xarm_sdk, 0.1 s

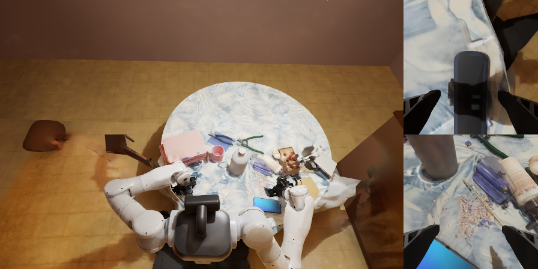R 255 -404 125, 53 22 -82, 36 -93 -2, 82. L 287 86 37, -8 -5 -100, -49 87 -1, 72. Camera -153 5 1337, 54 -2 -84, -4 -100 -1
right.set_servo_cartesian([254.9, -403.8, 124.9, -178.9, -35.3, 20.6])
right.set_gripper_position(850)
left.set_servo_cartesian([286.7, 86.0, 37.1, -179.5, -5.3, -150.4])
left.set_gripper_position(744)

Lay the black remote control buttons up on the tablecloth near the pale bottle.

left.set_servo_cartesian([287.2, 87.3, 29.3, -179.9, -5.0, -149.8])
left.set_gripper_position(748)
